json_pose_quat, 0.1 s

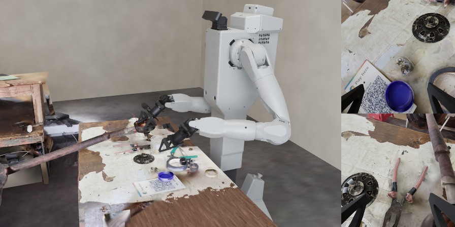R 522 -160 177, 78 8 -62, 17 -98 9, 89. L 494 184 161, 55 -42 -72, -77 -59 -25, 89. Camera 1023 1692 948, -33 -88 -34, -94 35 0
{"right": {"position": [0.522, -0.160, 0.177], "rotation": [0.005, 0.895, 0.097, 0.435], "gripper": 0.089}, "left": {"position": [0.494, 0.184, 0.161], "rotation": [0.055, 0.811, -0.448, 0.372], "gripper": 0.089}}

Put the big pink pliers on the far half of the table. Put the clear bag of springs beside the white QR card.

{"right": {"position": [0.548, -0.141, 0.167], "rotation": [-0.018, 0.899, 0.105, 0.426], "gripper": 0.084}, "left": {"position": [0.505, 0.182, 0.158], "rotation": [0.055, 0.794, -0.503, 0.337]}}
